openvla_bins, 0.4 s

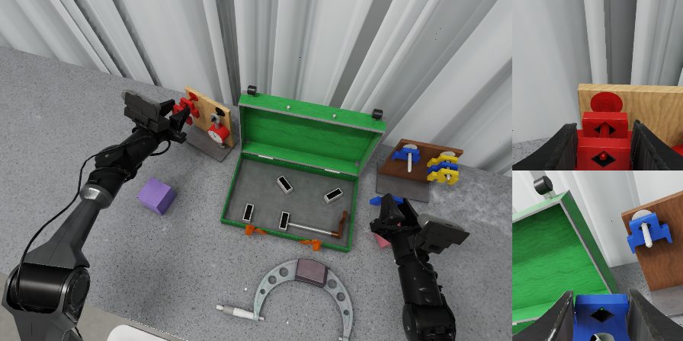R 283 65 666, 3 -77 64, 91 28 30, 36. L -189 -149 792, 49 -63 60, 86 46 -22, 39. Camera 807, 0 -45 -89

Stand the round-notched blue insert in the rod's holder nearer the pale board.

88 145 99 150 42 146 50 129 127 127 129 128 128 132
